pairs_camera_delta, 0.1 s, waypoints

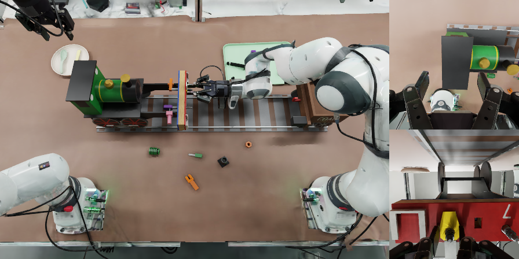R -21 -176 1014, -100 2 -3, 3 94 -33, 29. L -432 -294 739, 0 36 93, 100 -3 1, 70. Camera 1039, -1 -35 -94

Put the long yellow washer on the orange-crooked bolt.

R: position x=+4 y=+0 z=+0 rotation rx=-0.6 ry=+0.3 rz=-0.5 grip=+16 | L: position x=+0 y=+0 z=+0 rotation rx=+0.0 ry=+0.0 rz=-0.4 grip=-1
